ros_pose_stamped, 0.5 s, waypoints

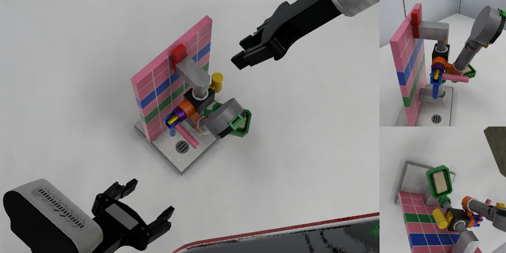R 381 -64 325, 5 62 -78, -80 49 34, 28. L 233 94 213, 49 -58 -65, -72 -69 7, 58. Camera 100 55 831, 35 -6 -93, -16 -99 0
right_pose: {position: {x: 0.3808, y: -0.0644, z: 0.3253}, orientation: {x: -0.417, y: 0.846, z: 0.286, w: 0.169}}
right_gripper: {position: 0.0283}
left_pose: {position: {x: 0.2327, y: 0.0938, z: 0.2126}, orientation: {x: 0.841, y: -0.342, z: 0.372, w: 0.194}}
left_gripper: {position: 0.0580}

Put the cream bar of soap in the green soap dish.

right_pose: {position: {x: 0.3883, y: -0.0576, z: 0.3370}, orientation: {x: -0.408, y: 0.846, z: 0.301, w: 0.166}}
right_gripper: {position: 0.0280}
left_pose: {position: {x: 0.2326, y: 0.0940, z: 0.2127}, orientation: {x: 0.841, y: -0.342, z: 0.372, w: 0.195}}
left_gripper: {position: 0.0590}
